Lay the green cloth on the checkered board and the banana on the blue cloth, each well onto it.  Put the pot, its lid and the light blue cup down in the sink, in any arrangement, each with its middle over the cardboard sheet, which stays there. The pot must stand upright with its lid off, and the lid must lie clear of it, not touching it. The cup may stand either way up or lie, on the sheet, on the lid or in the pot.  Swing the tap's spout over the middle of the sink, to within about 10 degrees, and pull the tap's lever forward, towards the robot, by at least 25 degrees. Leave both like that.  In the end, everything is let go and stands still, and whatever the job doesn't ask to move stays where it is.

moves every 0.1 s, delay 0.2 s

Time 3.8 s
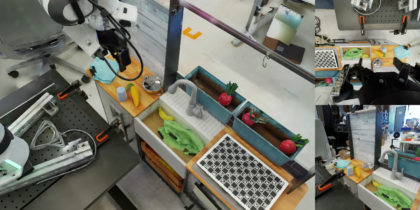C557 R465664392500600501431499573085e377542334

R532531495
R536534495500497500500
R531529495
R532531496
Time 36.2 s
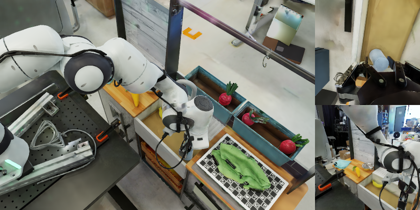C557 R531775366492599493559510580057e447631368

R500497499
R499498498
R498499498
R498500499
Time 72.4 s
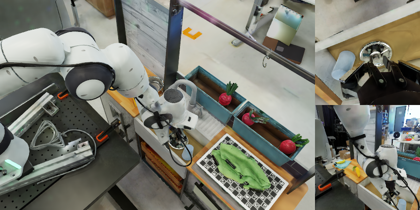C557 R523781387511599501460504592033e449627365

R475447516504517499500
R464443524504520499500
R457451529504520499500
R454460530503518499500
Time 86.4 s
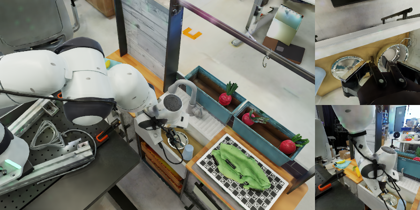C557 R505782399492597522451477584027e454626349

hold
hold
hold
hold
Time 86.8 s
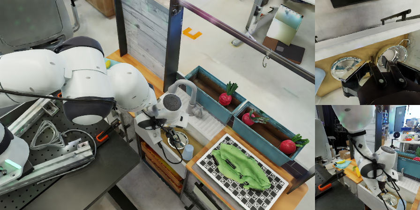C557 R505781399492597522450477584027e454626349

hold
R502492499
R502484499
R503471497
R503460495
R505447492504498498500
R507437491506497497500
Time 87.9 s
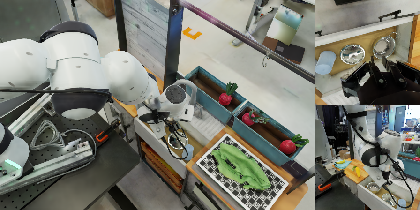C557 R510761398495596526448475582027e453609342

R545448500514490490500
R551455503513490490500
R551463505512491491474
R552470507511492492474
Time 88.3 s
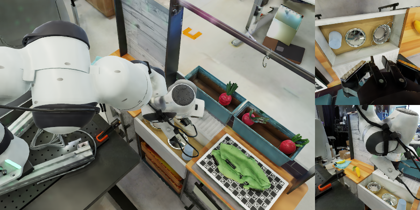C557 R522741395503592539439470574027e451601328

R549477508510493493478
R547487514508495495488
R544495517507496496500
R540500519506497496500
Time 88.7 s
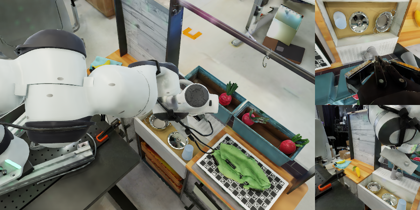C557 R534730396506589546433470568000e451601323

R534503517505498497500
R530506515504498497500
R526507514503498498500
R524507512502499498500
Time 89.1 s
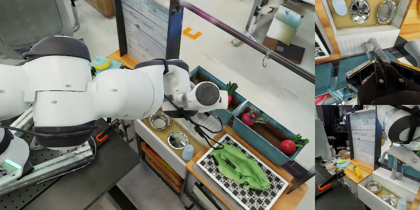C557 R541729401506587549432468566000e452606324

R523507511502499498500
R521507509
R520507507
R520508506
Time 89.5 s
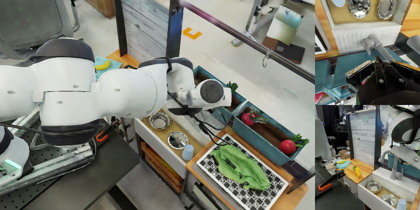C557 R544729404506586550431468565000e453609327

R519507505
R517507503
R515507501
R514507499
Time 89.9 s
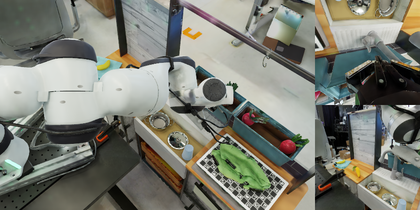C557 R546730406506586550431468564000e454611328

R513506498
R512505497
R510503498
R507500499
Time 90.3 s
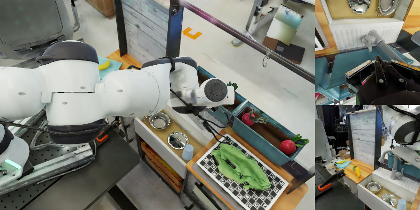C557 R548731406507586550431468564000e454613329

R504498500
R501497501
R499497502
R499498501
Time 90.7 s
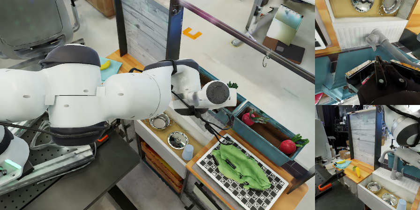C557 R550732406508586550430468564000e454615329

R499498501
R499499500
hold
hold
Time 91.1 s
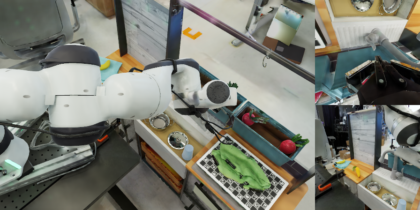C557 R550732406508586551430468564000e454616329

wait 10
R499506500
R499512500
R499519500
R500525499
R498525494
R496523489
R495517486
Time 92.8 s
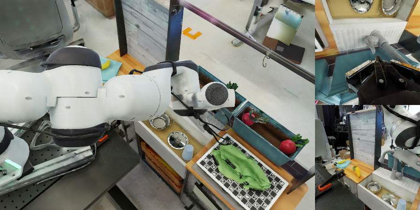C557 R548735406506586551430467563000e454617329

R493511483
R492508483
R493505487
R493502489
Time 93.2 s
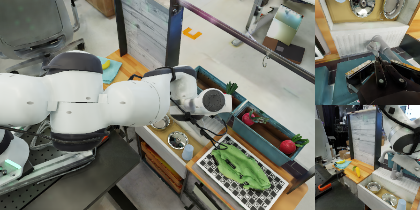C557 R545740403506586551430467563000e454619327

R493500491
R492499491
R492498490
R491498489
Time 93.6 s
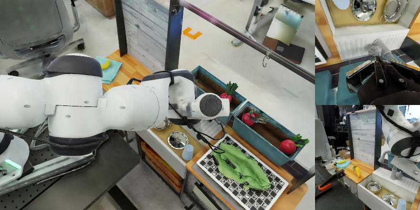C557 R544741401506586551430467564000e454618325

R492497490
R493498491
R494499492
R494501493
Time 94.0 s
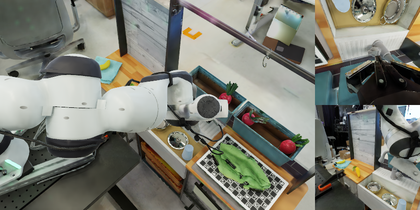C557 R543740400507585552430467564000e454617324

R494501494
R494501494
R494502494
R495502495
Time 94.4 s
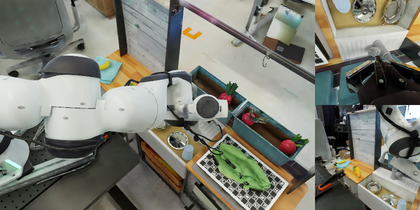C557 R542740399508585552430468564000e454616323

R495503495
R495503496
R496504496
R496504497
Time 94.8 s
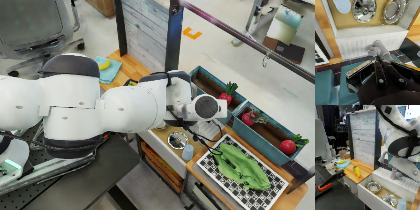C557 R542739399508585551430468564000e454615323

R496505497
R496505497
R497495497
R498486497
R486479492497503501500
R475474489495507501500
R476476490496508500500
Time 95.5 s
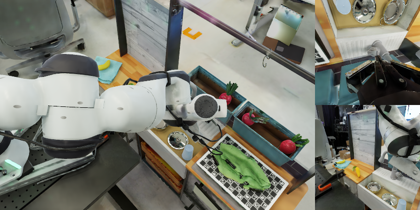C557 R541738398508586551430469564000e453613322

R470480488494510500500
R466483487494512499500
R462485487493514499500
R470486491494512499500
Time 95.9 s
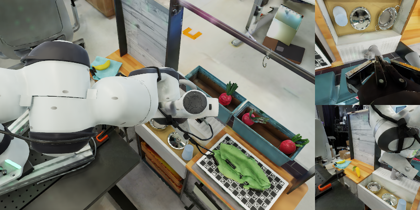C557 R531734394510588546435471570000e451602321

R470485497494513499540
R470483503493515498540
R466483508492516498540
R474483510493513498540
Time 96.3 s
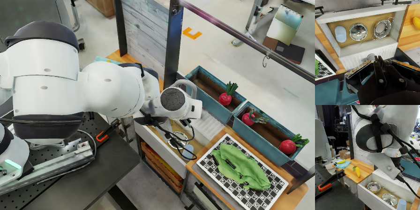C557 R519734391513590541442474577009e448593323

R477482520493513497540
R480482528493514497540
R479484536493516497540
R485485535495513497534
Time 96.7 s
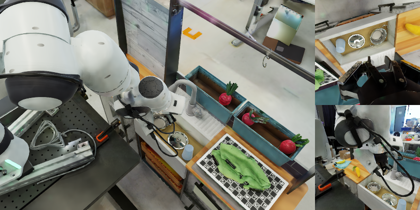C557 R506733392518594530453481586052e444584338

R487485542495512496524
R489487544495513496515
R489488549495514496505
R493489545497510497500
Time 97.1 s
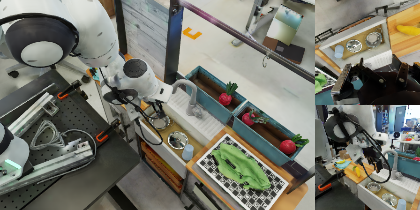C557 R498732400521596520464488592086e437579356

R510491545499508497500
R528494540500506498500
R532496531500505499500
R537499529501503499500
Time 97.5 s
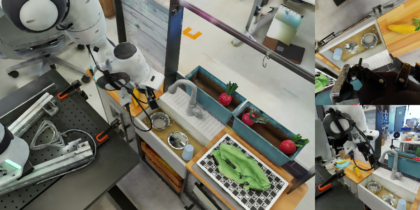C557 R495731408524596514471493595086e430578370

R536503529
R534506530
R527507530
R524506530
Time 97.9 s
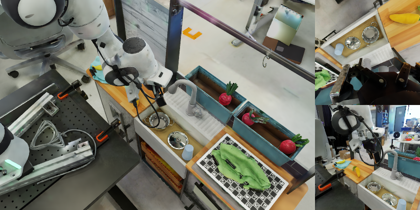C557 R505729409525596512474494596086e430579373

R521506530
R521505530
R520504529
R519504529
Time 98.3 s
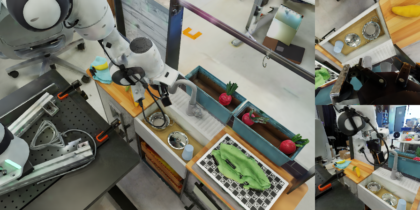C557 R509729409525596512475494597086e431581373

R519504528
R518504528
R517504528
R514504527
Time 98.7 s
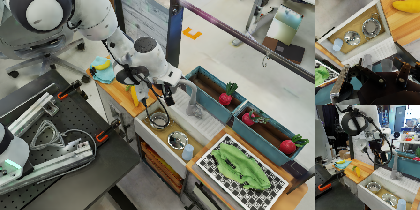C557 R512730410525596512475494597086e432582374

R511504527
R509503526
R509503526
R508503525
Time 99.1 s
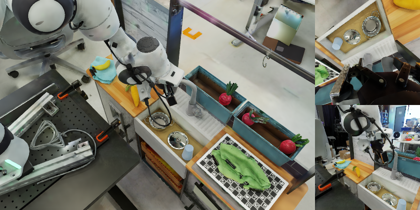C557 R514730410525596512475494597086e432583374

R508503525
R508502524
R508500520
R507498515
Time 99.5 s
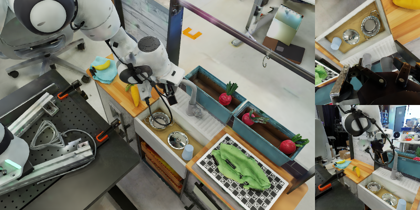C557 R514731413524596512474494596086e433585375

R505497508
R502497502
R500497499
R499498498
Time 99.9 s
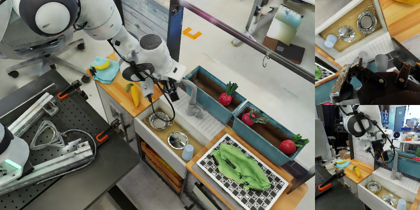C557 R516731417526596514474493596086e433587376

R498498498
R498498498
R498498498
R498498498
R498498498
R498498498
R498498498
R498498498
R499498498
R499498499
R499498499
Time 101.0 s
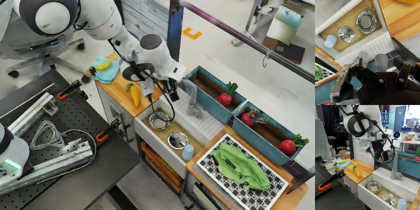C557 R516731417525596514474493596086e433586376

hold
hold
hold
R502500493500498500500
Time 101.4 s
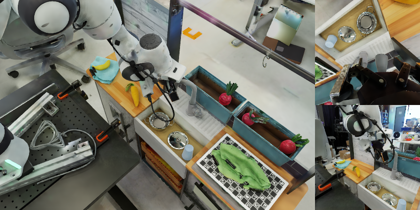C557 R516731417525596514474493596086e433586376

R503501485500497500500
R504501477499494499500
R505501472499493499500
R506499471499490498500
R509499469499488497500
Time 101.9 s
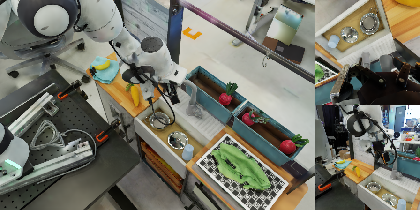C557 R516731412524596514471493596086e435585372

R512499468498485497500
R514500469498484496500
R515499473498484496500
R514500479499485497500
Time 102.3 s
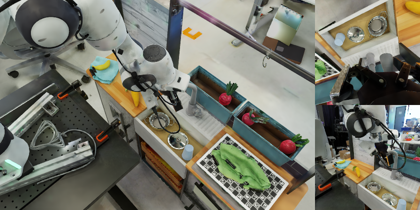C557 R518731402522596516459495591086e438584364

R513500485499487497500
R509500492500491498500
R508501495500492498500
R507502498499493498500
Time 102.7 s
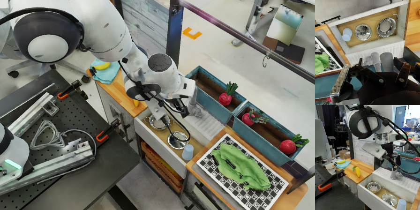C557 R521730395522596517449497586086e441583356

R508502497499493499500
R509503496499493499500
R510503495499493499500
R511503494499493499500
